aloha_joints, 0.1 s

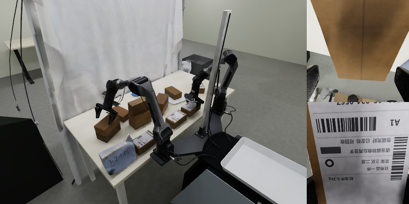R joints 36 83 -27 -2 39 -52, 144 -192 59, -1 -1 -100, 100 1 -1, 78. L joints 6 116 -86 29 68 66, 382 433 139, -5 47 -88, -96 -27 -8, 98. Camera -414 759 815, 60 -57 -56, -69 -73 0
[0.098, 2.027, -1.503, 0.505, 1.191, 1.152, 0.98, 0.634, 1.447, -0.470, -0.042, 0.680, -0.900, 0.78]

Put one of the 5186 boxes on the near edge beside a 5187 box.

[0.133, 2.131, -1.524, 0.532, 1.202, 1.128, 1.00, 0.664, 1.526, -0.458, -0.056, 0.585, -0.851, 0.67]
